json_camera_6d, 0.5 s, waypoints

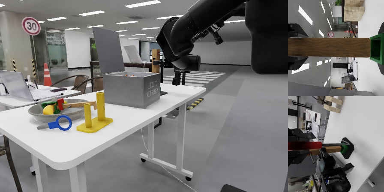R 286 -333 1079, -77 62 16, -3 22 -98, 18. L 81 -209 1077, -77 -15 62, -64 17 -75, 36. Camera 240, 0 -97 -23
{"right": {"position": [0.286, -0.333, 1.079], "rotation": [0.639, 0.756, 0.146, -0.033, 0.216, -0.976], "gripper": 0.018}, "left": {"position": [0.081, -0.209, 1.077], "rotation": [-0.006, 0.973, 0.231, -0.642, 0.173, -0.747], "gripper": 0.036}}

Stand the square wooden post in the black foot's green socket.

{"right": {"position": [0.286, -0.333, 1.079], "rotation": [0.639, 0.755, 0.146, -0.033, 0.216, -0.976], "gripper": 0.004}, "left": {"position": [0.082, -0.192, 1.079], "rotation": [0.000, 0.975, 0.221, -0.634, 0.171, -0.754], "gripper": 0.022}}
